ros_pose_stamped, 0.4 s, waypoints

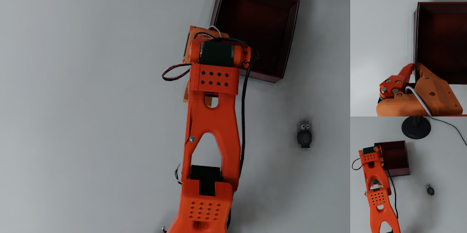R 309 -16 41, 26 -1 -96, -20 -98 -4, 3. Camera 190 33 606, 2 -2 -100, 2 -100 2
pose: {position: {x: 0.3088, y: -0.0159, z: 0.0413}, orientation: {x: -0.986, y: 0.104, z: -0.132, w: 0.008}}
gripper: {position: 0.0030}

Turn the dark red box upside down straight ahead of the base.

pose: {position: {x: 0.2914, y: 0.0006, z: 0.1075}, orientation: {x: -0.921, y: 0.262, z: -0.279, w: 0.074}}
gripper: {position: 0.0000}
